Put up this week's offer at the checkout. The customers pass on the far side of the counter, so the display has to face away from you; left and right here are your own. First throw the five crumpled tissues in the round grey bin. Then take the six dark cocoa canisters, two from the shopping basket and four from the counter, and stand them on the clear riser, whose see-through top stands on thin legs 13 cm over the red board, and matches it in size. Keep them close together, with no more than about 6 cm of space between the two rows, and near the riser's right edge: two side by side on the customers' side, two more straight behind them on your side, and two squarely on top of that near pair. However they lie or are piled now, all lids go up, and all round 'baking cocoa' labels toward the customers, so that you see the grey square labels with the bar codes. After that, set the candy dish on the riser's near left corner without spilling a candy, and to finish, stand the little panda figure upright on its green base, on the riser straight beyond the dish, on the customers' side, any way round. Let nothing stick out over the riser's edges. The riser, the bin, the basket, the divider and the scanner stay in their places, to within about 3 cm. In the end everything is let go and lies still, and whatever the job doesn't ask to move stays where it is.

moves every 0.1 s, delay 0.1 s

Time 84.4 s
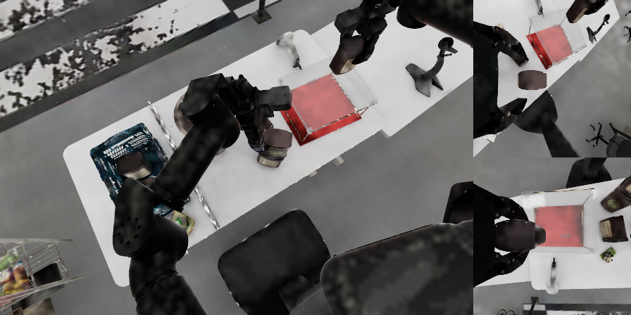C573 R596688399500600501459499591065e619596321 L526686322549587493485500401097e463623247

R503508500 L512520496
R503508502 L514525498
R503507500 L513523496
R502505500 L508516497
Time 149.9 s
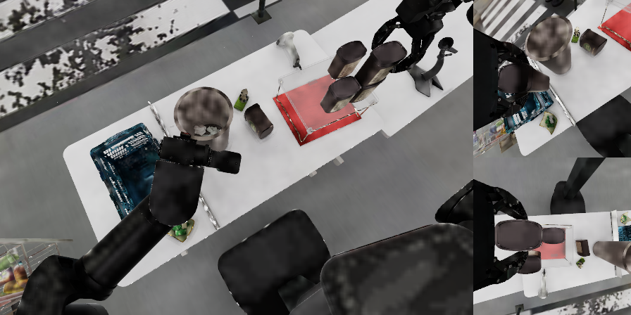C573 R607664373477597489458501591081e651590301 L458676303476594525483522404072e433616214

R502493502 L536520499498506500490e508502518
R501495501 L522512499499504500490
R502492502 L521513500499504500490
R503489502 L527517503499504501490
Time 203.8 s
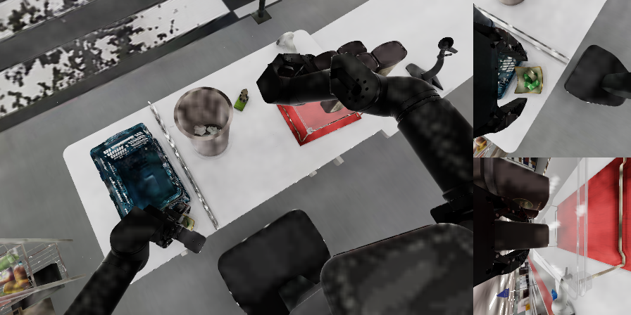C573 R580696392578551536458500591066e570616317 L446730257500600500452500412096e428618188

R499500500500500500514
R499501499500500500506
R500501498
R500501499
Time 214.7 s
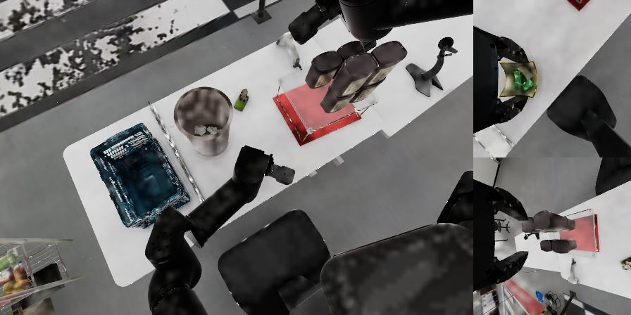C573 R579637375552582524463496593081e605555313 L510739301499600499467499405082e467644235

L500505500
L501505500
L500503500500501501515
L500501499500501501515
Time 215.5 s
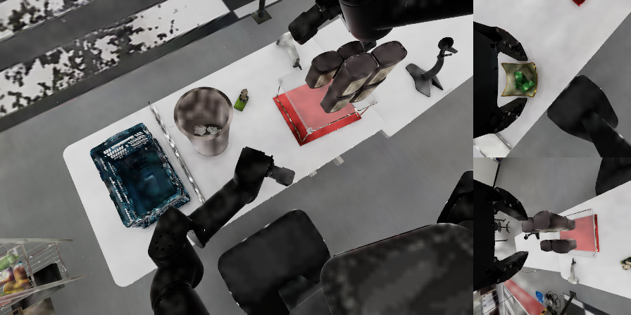C573 R579637375552582524463496593081e605555313 L510741301498600499467499406096e467644235

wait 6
L500492500
L500484500
R493509494499497500500 L498473501
R485517488497494500500 L495466500
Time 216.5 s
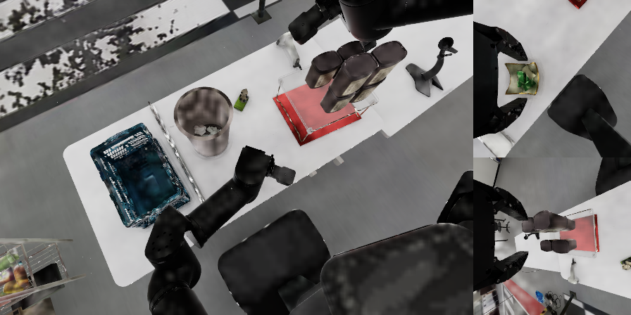C573 R579637375551582525462496592081e604555313 L509735300498600499467498406096e465643234

R484519486497494499500 L495469501
R483520485497494498500 L490472498501501499500
R480523482497493498500 L483473495500501498500
R478525481497492498500 L478472494
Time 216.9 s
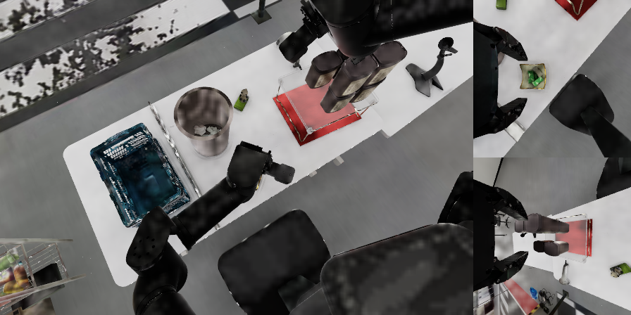C573 R571645369551582526454501589081e601557315 L504724298499600499466498406096e458639232

R486516488498495499500 L488482497
R486516487497495499500 L489483496
R482521484497494498500 L483478493
R478526480497492498500 L476473494500500499500
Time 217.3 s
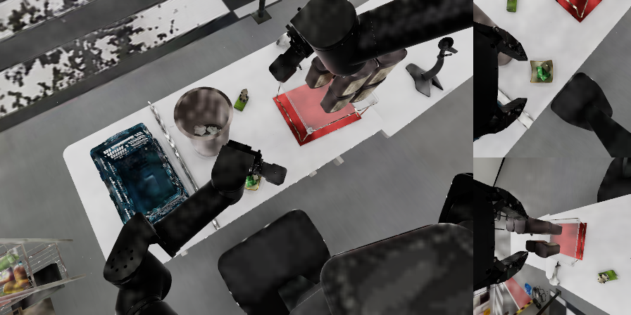C573 R565653363550582527447505584081e596560316 L497715296499600498466498406096e451635228

R487516487498495499500 L488483496
R487515486497495499500 L488483496
R482520483497494498500 L483478492
R478525479497492498500 L476473493
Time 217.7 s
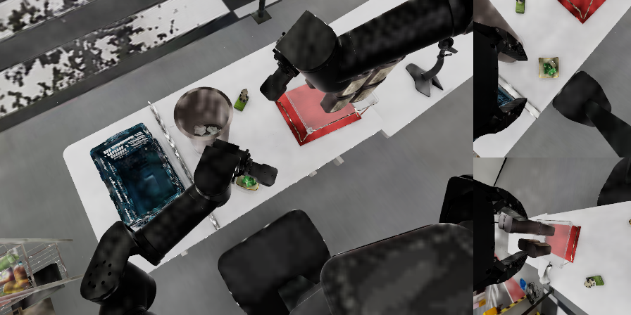C573 R558660357549582529440508579081e590564318 L490707293500600498466498406096e444631224

R487516487498495499500 L487483496
R487516486497496499500 L487484496
R482520482497495499500 L483479492
R478524479497493499500 L476473492e482478486
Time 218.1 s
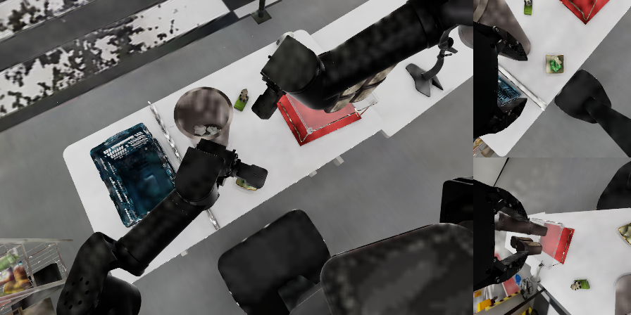C573 R551667351548582530434512574081e584568319 L482700290500600498466498406096e439626219

R487515487498495499500 L487483496e488482493
R487516486498496500500 L486484496
R482520482497495500500 L482481490
R479524478496493499500e478514498 L476475490
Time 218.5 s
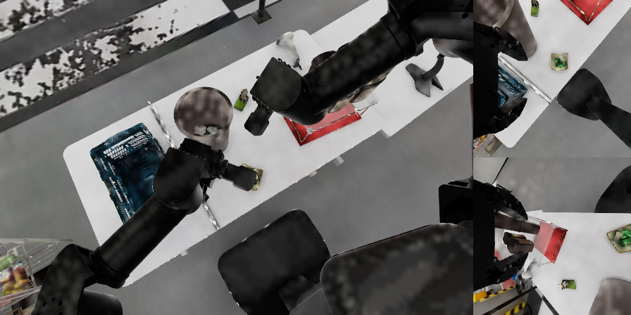C573 R546673346547583531429514569081e578572319 L476693288501600498466498406096e434620215

R487515487498496500500 L486483495
R488516487498496501500 L487483495501500501500
R484521482497495501500 L483479491e490480486
R481525477497494500500 L477474491e489476483
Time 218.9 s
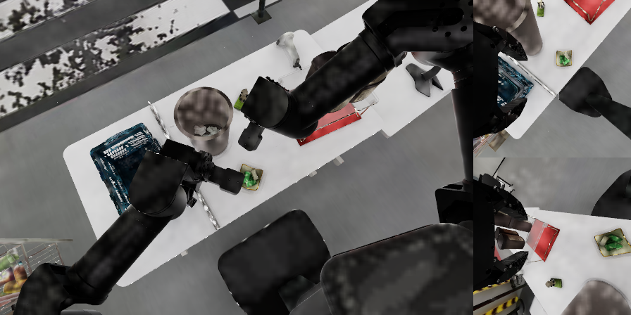C573 R540680339544584531424516563081e573576318 L469686284500600498466498406096e431615209

R487515486498496500500 L485484495
R487516487498496501516 L489488495501500501500
R483521483497495503516 L489485493
R482526477496494503513e491525500 L484481493
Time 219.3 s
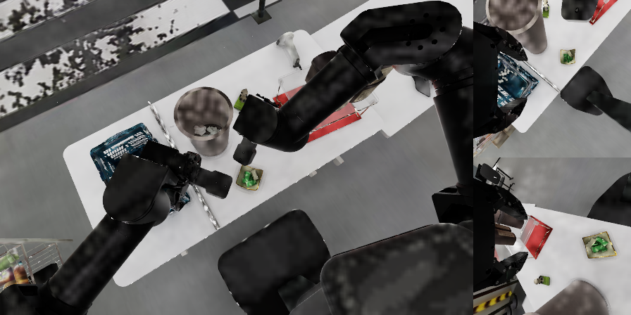C573 R534688333541586531420518557087e568582318 L462679281499600499467499406096e428609204

R489516486498497502506 L491488496e496486493
R490516484498498502500 L497495499e498488499
R484520481497496503500
R482526476496494504500
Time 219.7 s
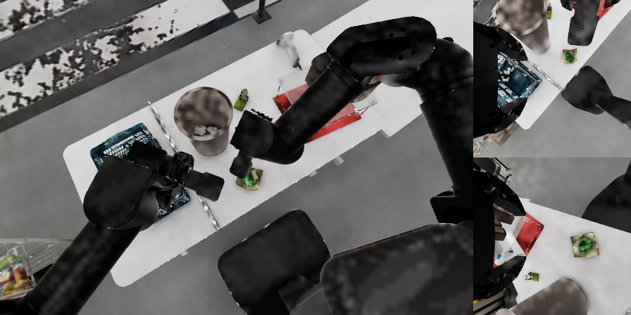C573 R527696325535589530416516551097e565589318 L459675280499600500466499406096e426605201

R489516485498497503500
R490515484498497503500
R484520480497496504500e498524499
R483525474496495505500e498529497 Le499492502
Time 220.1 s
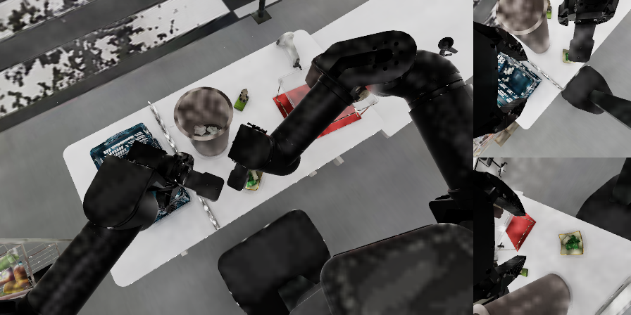C573 R521703318528591530412513545097e563596317 L459675280499600499466499406096e426604201

R492517482497498503500 Le499490502
R490514482498497503500
R484518478498496506500
R483522472497495506500
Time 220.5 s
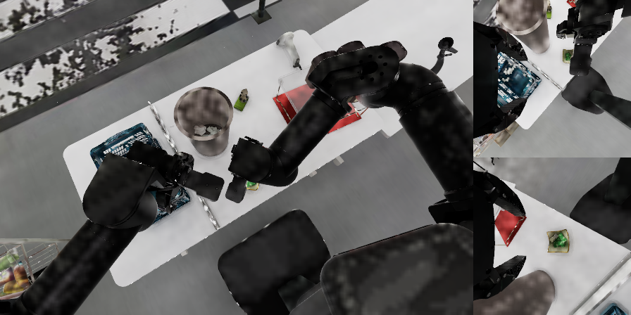C573 R516711311521594528409508540097e562604316 L459675280499600499466499406096e426602202

R491514482497497503500
R491516484498497504500e502521497
R488521486499497505500e503525495
R494524481497498503500 Le500493502
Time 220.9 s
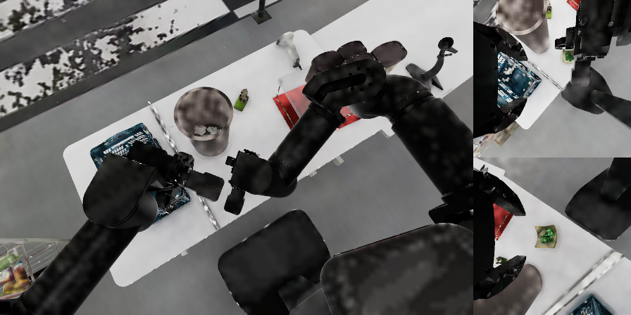C573 R511716305514595527407504535097e561610314 L459675280499600499466499406096e426602202

R492518486498498504500 Le500492502
R495511491
R498511496
R498512500
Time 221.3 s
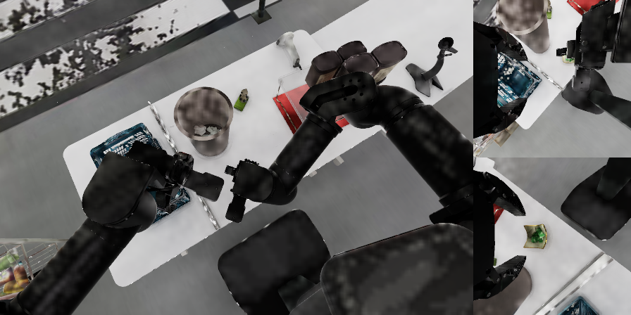C573 R509723300510596525406501533097e561617312 L459675280499600499467499406096e426600202

R500512500
R500510499e506513498
R499509499500500501500e507513498
R502510498
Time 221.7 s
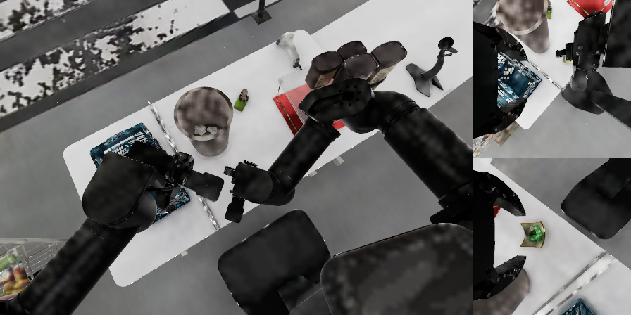C573 R509727300509596525406500533097e562621311 L459675280499600499467499406096e426600202

R500508500
R500508501 Le500493502
R500505500 Le500493502
R500503499
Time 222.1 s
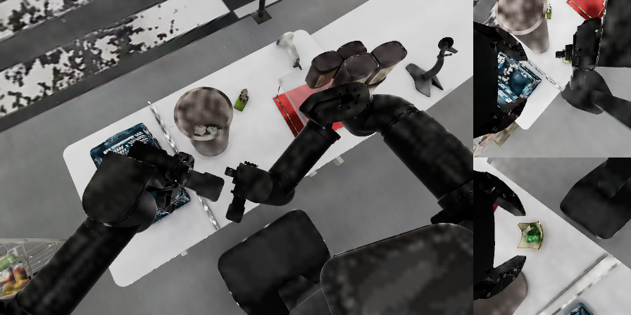C573 R509729300509596525406500533097e563623311 L459675280499600500467499406096e426599202

hold
hold
R500515502
R501529504499499500500
R504523503
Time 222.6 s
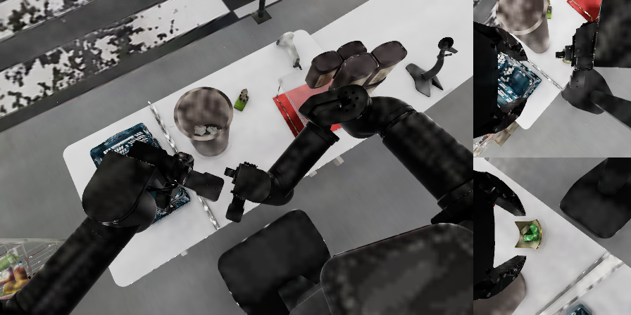C573 R508733301508597525405499533097e563625310 L459675280499600499467499406096e426598202

R503517503
R501517504
R502512502500500500475e506512496
R502505501500500500475e505508498
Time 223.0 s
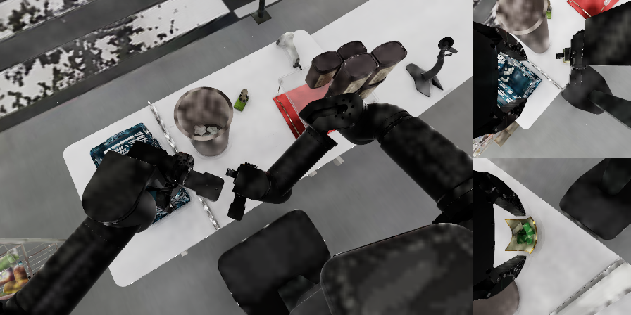C573 R509740303508597524405500532096e564629308 L459675280499600499467499406096e426598202

R502502499500501500479
R501501500500501500490
R500501499500501500491
R500501499500500500491
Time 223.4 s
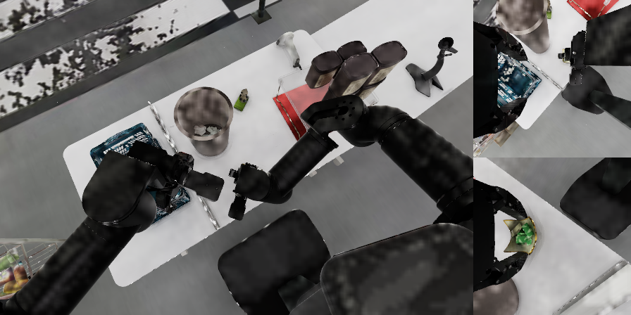C573 R510741303508597525405500532082e565630308 L459675280499600499467499406096e426598202

R500498499
R501495499
R501489500
R500484501
R499481501
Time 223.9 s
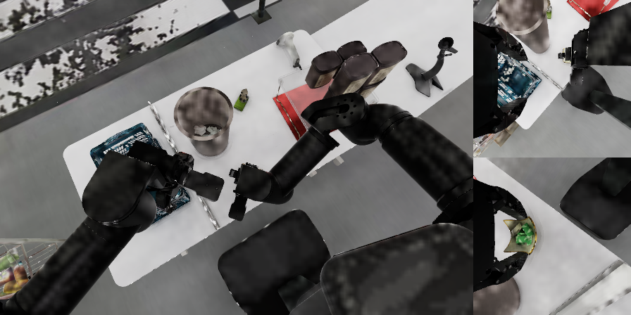C573 R510738302508597525405500532082e565629309 L459675280499600499467499406096e426598202

R499480500e506493506
R499487501e506498504
R499496500
hold
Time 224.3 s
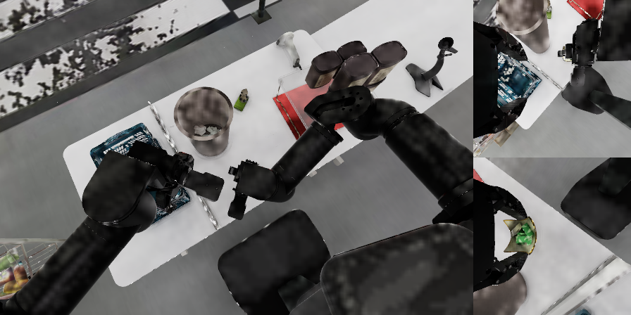C573 R510732303508597525405500532082e567627311 L459675280499600499467499406096e426598202

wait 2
R505494505500503500490
R509488512500505500490
R513479521500507500490
R515474525500508500490
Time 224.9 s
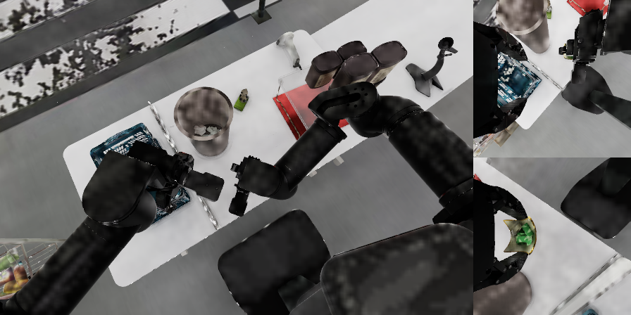C573 R513730305510597524407500537082e570625313 L459675280499600499467499406096e426598202

R516472527500509501490
R517471526501510501490
R518471526501510500490
R518471525500509500490
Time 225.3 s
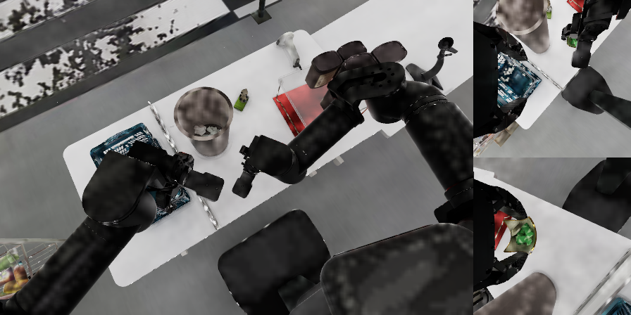C573 R520719316513597523413500549082e578618318 L459675280499600499467499406096e426598202

R519471526500509501490
R519471526501510501490
R520473526501510500490
R520474527501510500490
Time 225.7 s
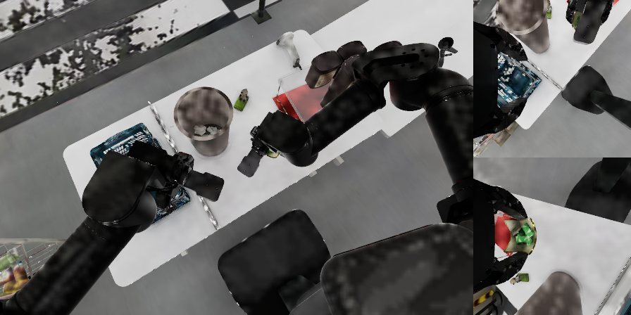C573 R529708326516597521420500560082e588611322 L459675280499600499467499406096e426598202

R521478527500510500490
R521482526500510501490
R515488519501507501490
R518490516501507500490
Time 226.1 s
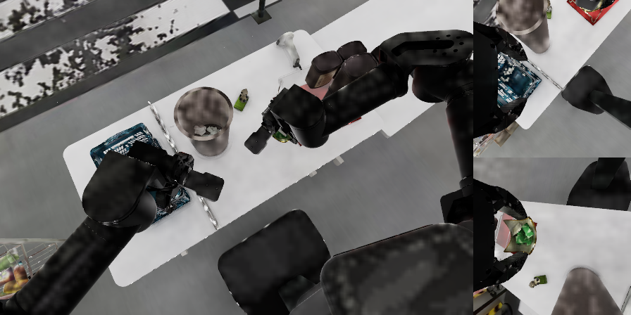C573 R538700337518596519430499571082e598605324 L459675280499600499467499406096e426598202

R524489517500509500490
R520491515500508500490
R520491514500508500490
R526489515500510500490
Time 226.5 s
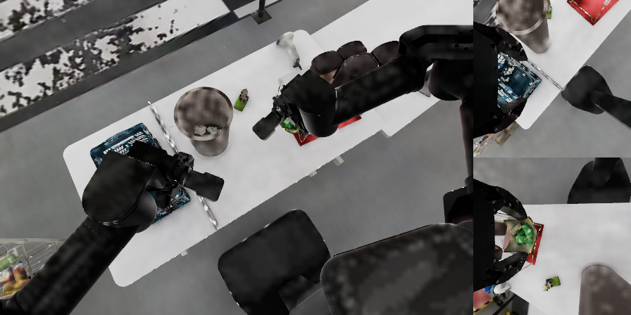C573 R546697342521596517437500578082e604603324 L459675280499600499467499406096e426598202

R522490513501508500490
R521492512501508500490
R526493513500509500490
R523494512500508500490
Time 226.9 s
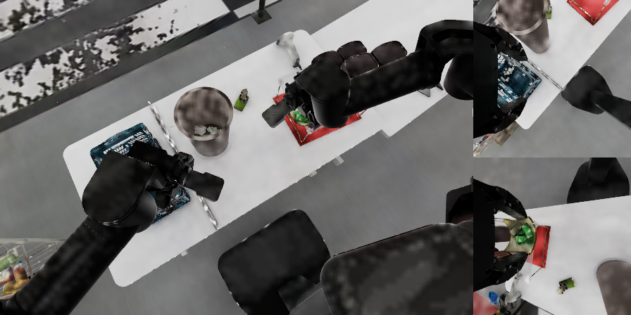C573 R558693347523596514449500586082e611602323 L459675280499600499467499406096e426598202

R517500510500507500490
R516506509500506500490
R517508509500506500490
R513507506500505500490
